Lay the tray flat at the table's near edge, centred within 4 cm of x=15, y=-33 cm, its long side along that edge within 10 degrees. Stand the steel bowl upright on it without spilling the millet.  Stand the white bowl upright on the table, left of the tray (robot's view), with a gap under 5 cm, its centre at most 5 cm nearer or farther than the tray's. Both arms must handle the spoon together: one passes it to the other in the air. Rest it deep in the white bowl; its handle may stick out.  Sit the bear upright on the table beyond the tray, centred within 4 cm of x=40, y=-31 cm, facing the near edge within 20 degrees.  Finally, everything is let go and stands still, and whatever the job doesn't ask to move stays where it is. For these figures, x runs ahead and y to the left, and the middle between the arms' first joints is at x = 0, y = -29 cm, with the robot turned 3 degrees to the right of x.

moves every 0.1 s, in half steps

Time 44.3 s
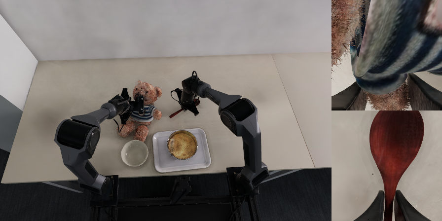C563 R529728371496600502554504416010 L451720370499589546494546411040

R492440430495526527491 L529432545502480498490
R484446429496532531491 L550444547502470496490
R474442437498536534491 L565466541502464496490
R467440443500536534491 L574490530500458496490
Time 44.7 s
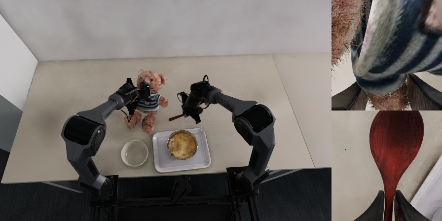C563 R529721357482598501538508408010 L458712377493588546507546412039

R464440448500536532491 L575498523500456496490
R464446454499534528491 L575500521502456498490
R465450458499530526491 L577496519502458498490
R468456465499526522491 L573494518502464500490
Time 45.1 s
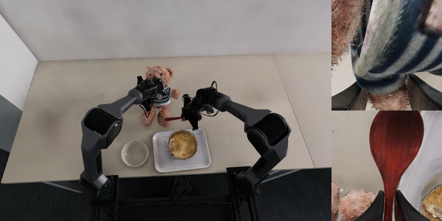C563 R525715348470595505519511403010 L471714380484589543525546415039

R470460471498524520491 L566494514502470500490
R476468483500516514491 L543492509504478500490
R478472484502514514491 L533502506504482498490
R480472486501512512491 L527510505502484498490
